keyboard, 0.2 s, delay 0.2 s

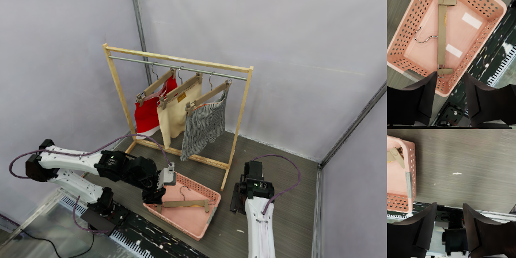R 181 728 286, 9 96 28, 95 0 -31, 50. L -132 729 355, 65 76 3, 6 -1 -100, 50. Camera 909, 0 71 71, 100 1 0

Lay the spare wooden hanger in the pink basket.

-
